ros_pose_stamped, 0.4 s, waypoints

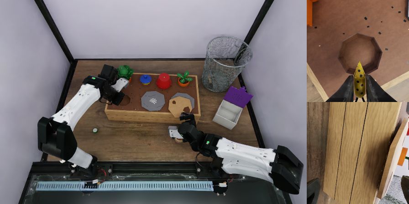R 218 -154 104, 82 13 -56, 54 16 83, 92. L 323 178 162, 31 -20 -93, -55 -84 0, 13. Camera -177 4 938, 53 0 -85, -1 -100 0
right_pose: {position: {x: 0.2182, y: -0.1545, z: 0.1037}, orientation: {x: 0.549, y: 0.691, z: 0.346, w: 0.318}}
right_gripper: {position: 0.0921}
left_pose: {position: {x: 0.3230, y: 0.1777, z: 0.1621}, orientation: {x: 0.941, y: -0.282, z: 0.180, w: 0.052}}
left_gripper: {position: 0.0132}

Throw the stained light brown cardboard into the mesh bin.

right_pose: {position: {x: 0.2346, y: -0.1496, z: 0.1206}, orientation: {x: 0.573, y: 0.581, z: 0.404, w: 0.413}}
right_gripper: {position: 0.0916}
left_pose: {position: {x: 0.3230, y: 0.1777, z: 0.1623}, orientation: {x: 0.941, y: -0.282, z: 0.180, w: 0.052}}
left_gripper: {position: 0.0117}
